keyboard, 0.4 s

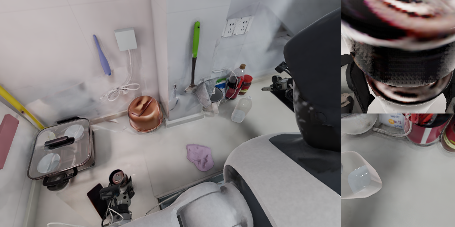R 577 583 671, -55 58 60, 74 1 67, 121. L -234 728 162, -25 25 94, 97 0 26, 70. Camera 1071, 0 79 61, 100 1 0

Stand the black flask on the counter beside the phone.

L> d2 f3 s4 x41
